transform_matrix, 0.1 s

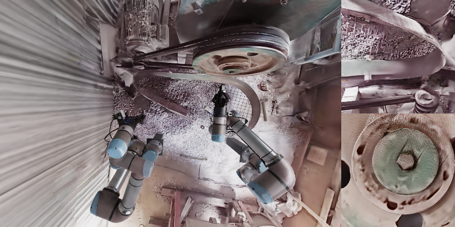R 551 4 919, 100 0 -9, -8 48 -87, 7. L 374 516 926, 49 2 -87, 0 100 2, 88. Camera 452 265 1723, -9 4 -99, 7 -100 -5
right matrix: -0.044 -0.076 0.996 0.551 -0.875 0.484 -0.002 0.004 -0.482 -0.872 -0.088 0.919; gripper: 0.007
left matrix: -0.874 -0.004 0.485 0.374 0.005 1.000 0.019 0.516 -0.485 0.019 -0.874 0.926; gripper: 0.088

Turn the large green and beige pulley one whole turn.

right matrix: 0.052 -0.020 0.998 0.566 -0.917 0.394 0.056 0.058 -0.395 -0.919 0.002 0.915; gripper: 0.000
